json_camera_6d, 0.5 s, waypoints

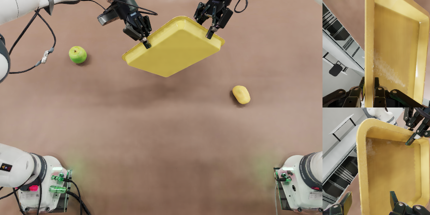R 138 -251 808, -44 86 25, -53 -47 71, 64. L -41 -225 830, 54 80 27, 45 -54 71, 14. Camera 1029, -2 -35 -94
{"right": {"position": [0.138, -0.251, 0.808], "rotation": [-0.727, -0.179, -0.663, -0.528, -0.473, 0.706], "gripper": 0.064}, "left": {"position": [-0.041, -0.225, 0.830], "rotation": [-0.710, 0.262, 0.653, 0.453, -0.540, 0.709], "gripper": 0.014}}

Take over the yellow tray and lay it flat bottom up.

{"right": {"position": [0.143, -0.247, 0.810], "rotation": [-0.718, -0.156, -0.678, -0.543, -0.483, 0.687], "gripper": 0.024}, "left": {"position": [-0.041, -0.225, 0.830], "rotation": [-0.710, 0.262, 0.653, 0.453, -0.540, 0.709], "gripper": 0.000}}
